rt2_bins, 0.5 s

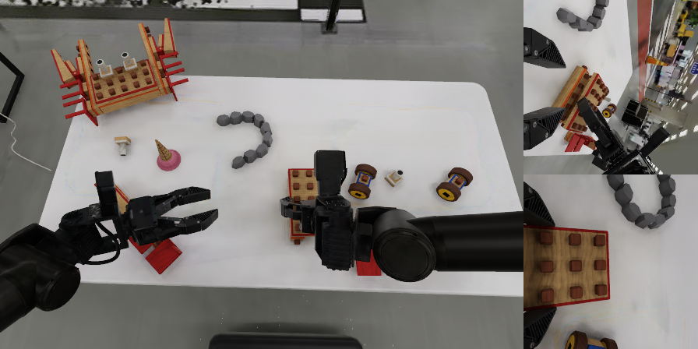R 435 -21 61, 50 2 -86, 3 -100 0, 95. L 404 198 119, 34 -91 -24, -85 -40 34, 51. Camera 213 86 740, 39 1 -92, 2 -100 0

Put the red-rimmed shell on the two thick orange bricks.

0 128 128 120 128 128 128 120 128 128 128 128 128 128 128
